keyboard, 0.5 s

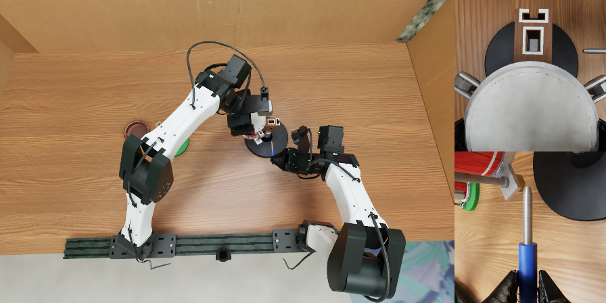R 141 799 240, -68 68 28, 71 70 2, 11. L 61 753 355, 48 88 1, 5 -1 -100, 88. Camera 907, -1 95 32, 100 1 0

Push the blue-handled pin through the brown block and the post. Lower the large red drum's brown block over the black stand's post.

R> w6 x11 L> a1 f3 w1 x41
